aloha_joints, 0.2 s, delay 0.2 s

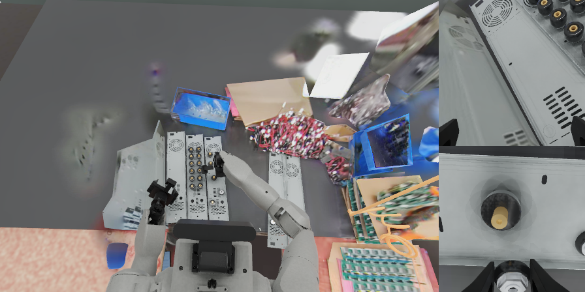R joints -39 -21 59 80 46 -37 87, 565 -15 54, -1 0 -100, 98 17 -1, 28. L joints -25 11 1 -129 -32 46 28, 444 258 164, 78 1 -62, -32 -85 -41, 90. Camera 64 0 1345, 46 0 -89, 5 -100 2
[-0.438, 0.189, 0.023, -2.256, -0.561, 0.807, 0.485, 1.00, -0.678, -0.370, 1.034, 1.403, 0.795, -0.645, 1.526, 0.31]

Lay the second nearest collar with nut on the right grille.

[-0.445, 0.187, 0.026, -2.255, -0.559, 0.800, 0.483, 0.99, -0.691, -0.375, 1.037, 1.410, 0.790, -0.644, 1.537, 0.20]
